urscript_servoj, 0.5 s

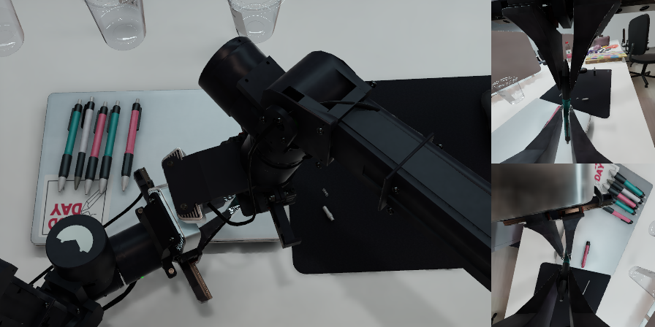R joints 44 114 111 -71 -5 -64, 310 16 144, 9 25 -96, 94 30 16, 13. L joints -28 106 23 80 34 15, 309 37 100, 48 -88 -6, -87 -46 -18, 9. Camera -3 4 849, 44 1 -90, -1 -100 -2
servoj([0.7614, 1.9939, 1.9430, -1.2433, -0.0912, -1.1150]) # right
rq_move(219) # right
servoj([-0.4814, 1.8499, 0.4004, 1.3931, 0.5956, 0.2596]) # left
rq_move(228) # left

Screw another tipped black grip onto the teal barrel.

servoj([0.7540, 2.0056, 1.9337, -1.2325, -0.1030, 0.0545]) # right
rq_move(255) # right
servoj([-0.4762, 1.8574, 0.4074, 1.4113, 0.6068, 0.2600]) # left
rq_move(255) # left
